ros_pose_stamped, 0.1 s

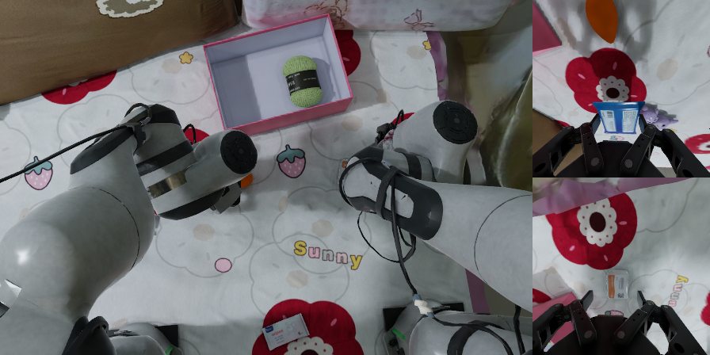R 350 -216 86, 5 13 -99, -98 20 -3, 89. L 357 216 71, 9 47 -88, -99 10 -5, 79. Camera 113 26 1111, 22 -2 -97, -7 -100 0
right_pose: {position: {x: 0.3504, y: -0.2164, z: 0.0860}, orientation: {x: -0.631, y: 0.772, z: 0.032, w: 0.061}}
right_gripper: {position: 0.0891}
left_pose: {position: {x: 0.3570, y: 0.2158, z: 0.0713}, orientation: {x: -0.657, y: 0.713, z: 0.145, w: 0.197}}
left_gripper: {position: 0.0789}

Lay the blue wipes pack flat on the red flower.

right_gripper: {position: 0.0896}
left_pose: {position: {x: 0.3798, y: 0.2069, z: 0.0732}, orientation: {x: -0.602, y: 0.756, z: 0.151, w: 0.206}}
left_gripper: {position: 0.0590}
